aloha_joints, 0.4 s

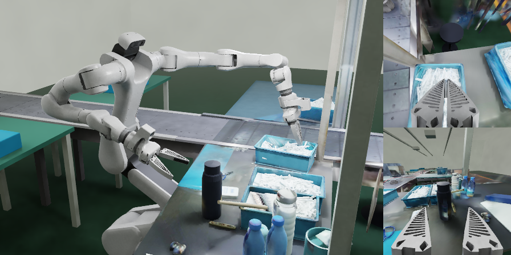R joints -143 5 8 -166 6 -25 8, 214 -248 177, 93 3 -37, 1 -100 -4, 119. L joints -16 44 80 -52 -103 73 21, 548 353 133, 34 -1 -94, -4 -100 0, 4. Base. Camera 849 -1392 824, -42 84 -34, 89 45 0
[-0.280, 0.765, 1.397, -0.913, -1.789, 1.270, 0.359, 0.03, -2.497, 0.082, 0.136, -2.904, 0.099, -0.436, 0.134, 0.99, 0.000, 0.000, 0.000]

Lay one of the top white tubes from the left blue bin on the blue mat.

[-0.251, 0.859, 1.378, -1.078, -2.017, 1.266, 0.587, 0.00, -2.497, 0.082, 0.136, -2.904, 0.099, -0.436, 0.134, 0.99, 0.000, 0.000, 0.000]
